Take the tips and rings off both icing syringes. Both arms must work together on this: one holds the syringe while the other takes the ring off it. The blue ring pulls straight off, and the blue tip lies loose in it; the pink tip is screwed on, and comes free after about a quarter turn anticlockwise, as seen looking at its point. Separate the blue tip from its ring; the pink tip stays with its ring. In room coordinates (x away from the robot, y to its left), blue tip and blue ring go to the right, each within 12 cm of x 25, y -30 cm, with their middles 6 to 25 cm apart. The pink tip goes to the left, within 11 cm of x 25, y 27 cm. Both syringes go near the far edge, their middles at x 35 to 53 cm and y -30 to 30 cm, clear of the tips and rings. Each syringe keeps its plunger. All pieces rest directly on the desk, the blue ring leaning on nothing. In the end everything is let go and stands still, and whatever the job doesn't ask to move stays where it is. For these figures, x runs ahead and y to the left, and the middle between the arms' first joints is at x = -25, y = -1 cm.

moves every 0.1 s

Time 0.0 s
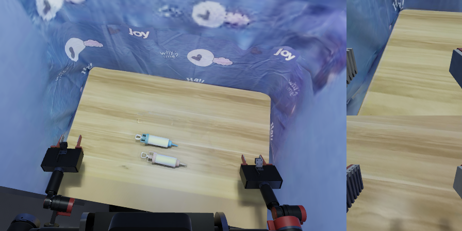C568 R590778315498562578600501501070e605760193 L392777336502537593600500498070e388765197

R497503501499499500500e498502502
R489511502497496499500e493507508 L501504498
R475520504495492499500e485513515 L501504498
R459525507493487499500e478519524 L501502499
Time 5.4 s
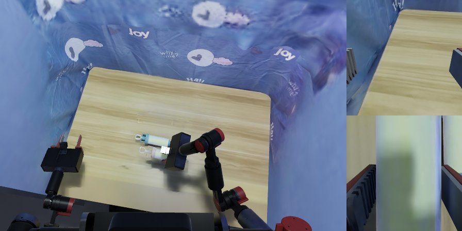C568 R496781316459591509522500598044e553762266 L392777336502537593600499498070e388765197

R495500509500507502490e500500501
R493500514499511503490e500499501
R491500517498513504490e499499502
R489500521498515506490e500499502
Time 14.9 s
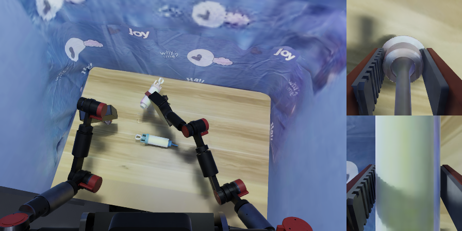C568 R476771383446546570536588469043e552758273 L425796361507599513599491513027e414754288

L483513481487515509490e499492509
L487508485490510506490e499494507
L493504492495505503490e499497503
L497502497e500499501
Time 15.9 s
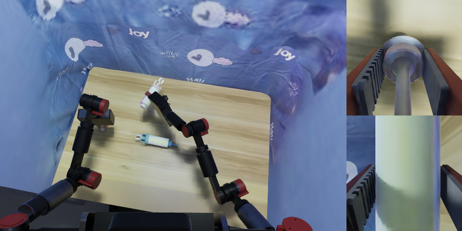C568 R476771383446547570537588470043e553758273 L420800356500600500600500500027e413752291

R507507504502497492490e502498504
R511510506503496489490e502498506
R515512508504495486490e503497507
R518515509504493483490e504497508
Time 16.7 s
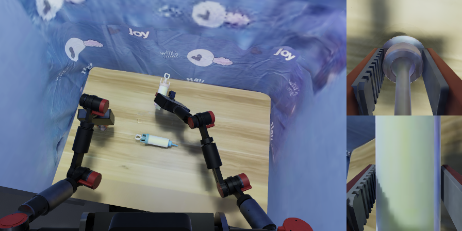C568 R491783389457562566580560495043e556755279 L420800356500600500600500500027e413752291

R531517509503488476490e506493513
R532516509503487476490e507493513
R532515508502485477490e507493512
R533514507501485478490e507492513
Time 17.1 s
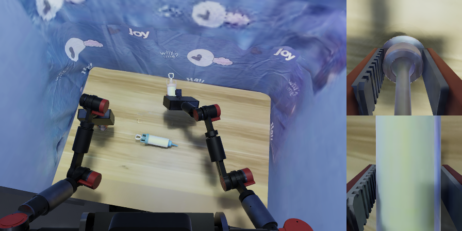C568 R504790392468573560595528516043e558752285 L420800356500600500600500500027e413752291

R533513506501485479490e507492512
R532511504500484480490e507492511
R531509502499485481490e506492511
R529508502499486482490e506492510
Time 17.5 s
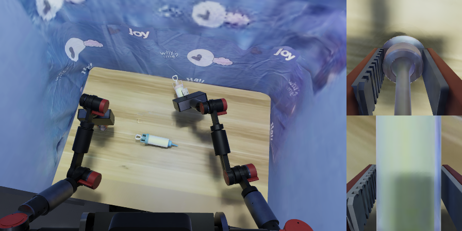C568 R517795394477581554592499539043e561749289 L420800356500600500600500500027e413752291

R527507501498486484490e506492510
R525505500497487486490e505492509
R522504500498488488490e504493508
R518502500498490490490e504495506
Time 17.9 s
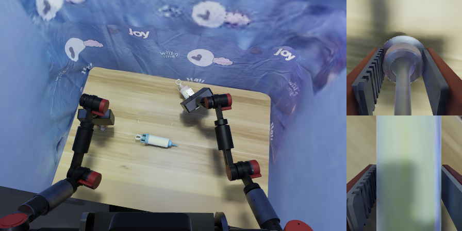C568 R527797394485587547580483557043e563746293 L420800356500600500600500500027e413752291

R515502499498492493490e503495505
R511500500499494495490e503497503
R506501500499497497490e502498502
R503500500e501499501
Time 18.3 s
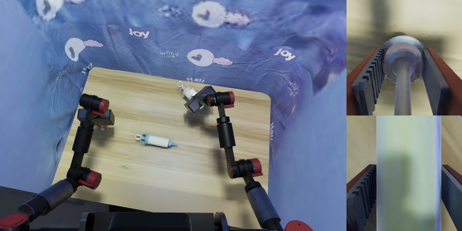C568 R531798394487589545575479563043e564744294 L420800356500600500600500500027e413752291

hold
hold
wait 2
R501506500 L500506500
R500512500 L501512500
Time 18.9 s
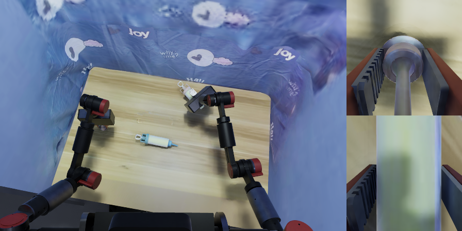C568 R531798394487589545575479563043e564744294 L420800356500600501600500500027e413752290

R500513500 L500514500
R500513500 L500514500
R501513500 L500514500
R500509500501501500490 L500510499
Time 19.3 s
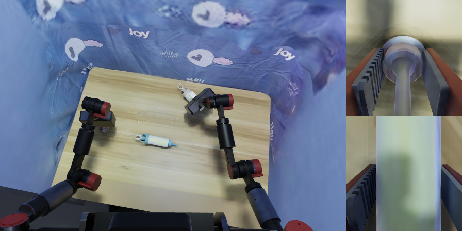C568 R531804394487589544575479563043e564745294 L420806356500600500600500500027e413753289

R500504500500501500517 L500504499499501500522
R500501500500500500517 L500500500499501500522
R500499501500500500514 L500500501500500500517
L500500500500500500505
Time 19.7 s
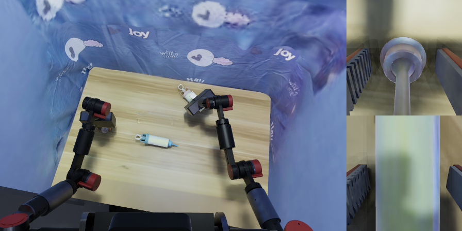C568 R532805394487589545575479563059e564746293 L420808356500600500600500500048e412753289

hold
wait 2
R499488498 L500488500
R497477496 L500476501
R496474496 L500472501
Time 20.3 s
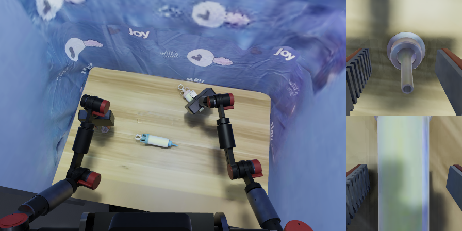C568 R532800393488589544575479562059e564745294 L419801356500600499600500500048e413751291

R495473496 L500472500
R497461498 L500462500500500500516
R499449499 L500450501500500500516
R500468500 L501468502501500500508
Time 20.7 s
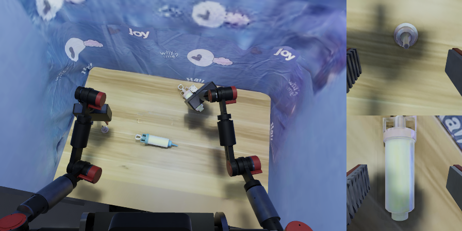C568 R531783392488589545575479562059e563742296 L419785356500600500600500500064e414746295

R500492501e495497500 L501491501
Re495500498
hold
hold
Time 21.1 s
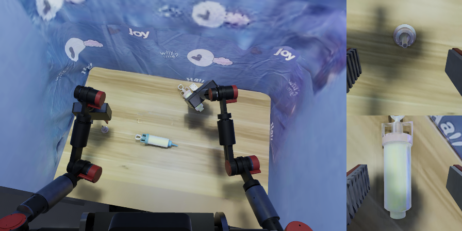C568 R531782392488589545575479562059e561741296 L419784356500600500600500500064e414746296

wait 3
L502501501500502500500e500500500
L508502503501507498500e499501500
L516503506503514497500e498502499
L523504507504521496500e497503499
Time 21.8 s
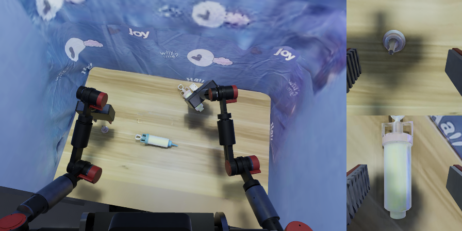C568 R531782392488589545575479562059e561741296 L425785357503600502599497484064e414746296

L530506507505527494500e496503499
L537507506505531493500e495503499
L543508502506534493500e495503499
L548508498507536492500e495505498
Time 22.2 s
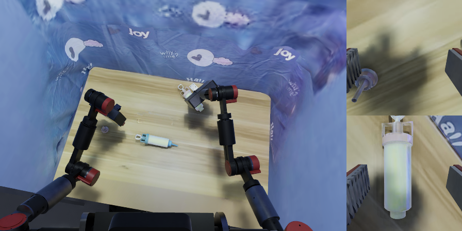C568 R531782392488589545575479562059e561741296 L442788359516599507578492438064e412747295

L551509493507537491500e495505498
L552508488507537490500e495504498
L550507483506536490500e495504498
L549507479506534489500e495504498
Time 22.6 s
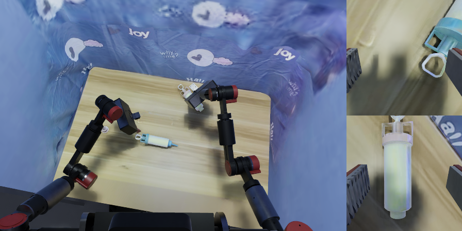C568 R531782392488589545575479562059e561741296 L465791354533594503531492405064e410749294

L545506476506531489500e496504497
L540505475505528490500e496504497
L534504476504523491500e497503498
L526503479504518493500e497503498
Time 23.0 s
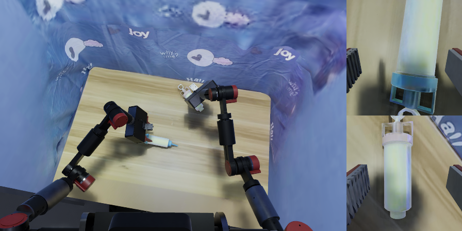C568 R531782392488589545575479562059e561741296 L481793344546589494492498400064e409751293

L518502484503513495500e497502498
L511501491501507497500e499501499
L504500497500503498500e499501500
hold
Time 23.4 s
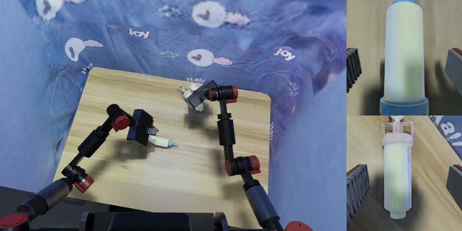C568 R531782392488589545575479562059e561741296 L485793340549587491482500402064e408751293

hold
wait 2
R493504490499496500500e500505496
R475515463495487501500e499517486
R455525430491475503500e499528475
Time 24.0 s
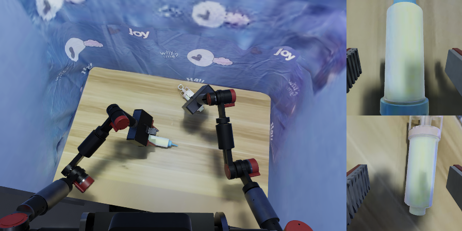C568 R526785385484590541569481569059e561744294 L485793340549587491481500402064e408751293

R442525405489466505500e500534466
R444522393489463506500e500533463
R454514398491466506500e500528465
R473507431494478504500e500517477
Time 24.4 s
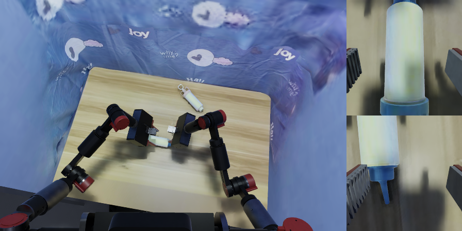C568 R502794340462592510522499598059e561758279 L485793340549587491481500402064e408751293

R491504473497492501500e500506491
R498501495
hold
hold
hold
